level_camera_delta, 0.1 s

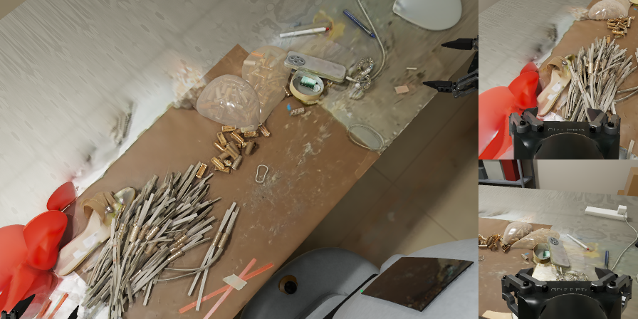R 404 807 474, -72 56 41, 50 2 87, 102. L -345 859 -2, 8 78 63, 97 9 -23, 84. Camera 1018, 0 95 31, 100 0 0

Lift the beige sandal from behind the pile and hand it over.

L491516522492513502494
